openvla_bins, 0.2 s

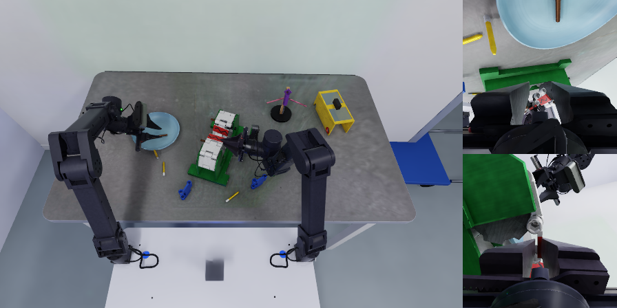R -31 -50 970, -96 -24 11, 9 -69 -72, 6. L -278 -81 991, 74 15 66, -2 -97 24, 27. Camera 928, 2 -52 -85

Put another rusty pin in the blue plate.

128 128 128 128 128 128 0 140 133 114 146 137 135 82
